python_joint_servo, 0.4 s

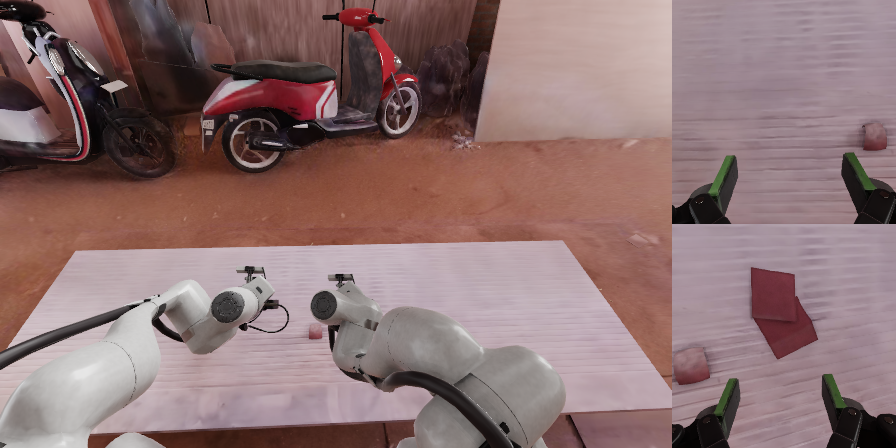R joints -5 -8 34 -148 -44 150 71, 452 -119 187, 42 -25 -87, -11 -97 22, 75. L joints -26 -23 14 -159 47 162 -51, 456 185 248, 52 3 -86, 1 -100 -3, 91. Camera -81 -31 1159, 70 -5 -71, -4 -100 2
right.servo_j([-0.089, -0.135, 0.589, -2.584, -0.760, 2.610, 1.238])
right.gripper.move(0.075)
left.servo_j([-0.456, -0.404, 0.245, -2.782, 0.815, 2.832, -0.898])
left.gripper.move(0.091)

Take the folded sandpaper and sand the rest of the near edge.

right.servo_j([-0.099, 0.091, 0.627, -2.522, -1.310, 2.687, 1.778])
left.servo_j([-0.538, -0.582, 0.394, -2.754, 0.647, 2.654, -0.623])
